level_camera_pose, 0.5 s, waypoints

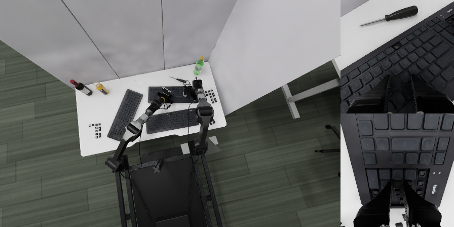R 188 1204 416, 0 100 -3, -1 3 100, 16. L -15 1205 412, 38 75 55, 82 0 -57, 32. Camera 1230, 0 98 21, 100 0 0
R547801354500600497499503600016 L496801353538575555582500443032

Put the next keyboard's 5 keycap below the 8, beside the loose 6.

R547801354500600497499503600008 L496803353537577553582500443031
